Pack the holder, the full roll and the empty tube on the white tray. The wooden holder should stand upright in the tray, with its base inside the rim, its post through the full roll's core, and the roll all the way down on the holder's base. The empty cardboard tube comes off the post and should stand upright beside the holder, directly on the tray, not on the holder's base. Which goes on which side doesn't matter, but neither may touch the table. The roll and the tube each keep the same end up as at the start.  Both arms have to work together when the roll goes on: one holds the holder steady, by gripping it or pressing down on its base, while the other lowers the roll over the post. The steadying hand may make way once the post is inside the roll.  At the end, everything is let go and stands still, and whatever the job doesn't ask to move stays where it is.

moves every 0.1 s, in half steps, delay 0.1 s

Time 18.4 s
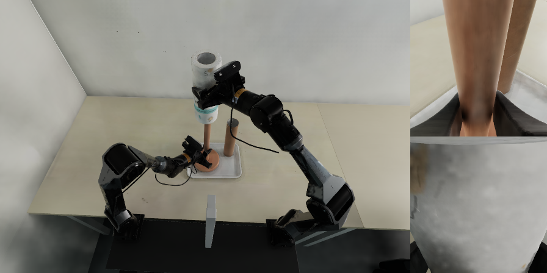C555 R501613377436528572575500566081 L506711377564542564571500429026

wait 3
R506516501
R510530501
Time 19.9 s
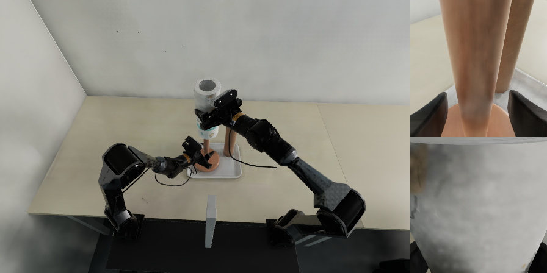C555 R503638377436529571574499567081 L506711376564543564570500429057

R500542502 L435482439
R500546502 L421474425
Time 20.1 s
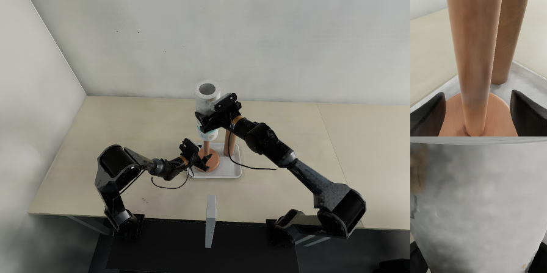C555 R503642377436529571574499567081 L502711372564544563570501429060

R499570504 L417472423
R499592504 L421474427504498497500
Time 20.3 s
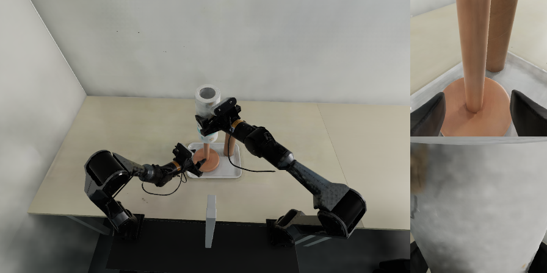C555 R503646377436529572575499567081 L495709365564544563570501429060

R499598506500506502490 L437476443504498497500
R497596506500508502490 L449480455
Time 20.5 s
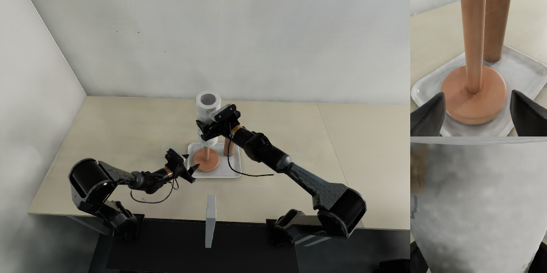C555 R503654376436528572575499567081 L488707358564543563570500429060

R497612510500518500490 L471486476
R498630512500528500490 L485494492
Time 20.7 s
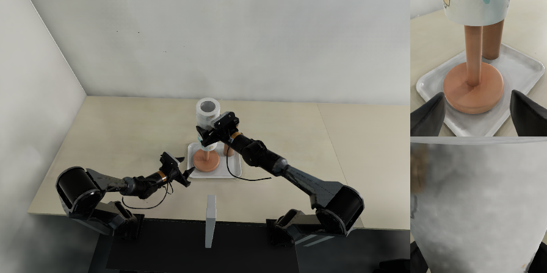C555 R503661376437527573575499566081 L485705355565542564570501429060

R502638514498526500490 L496498501
R504636513498518498490 L497498506
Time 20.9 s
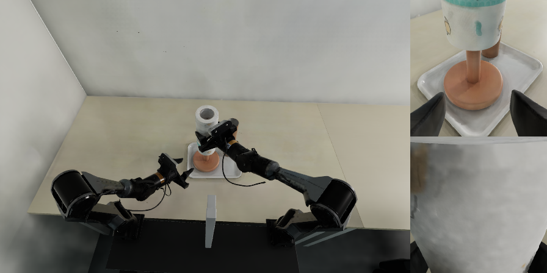C555 R502672376442527577580499560081 L484705354565542564570501429060

R503614508500510500490 L497498506
R499596506 L497498506
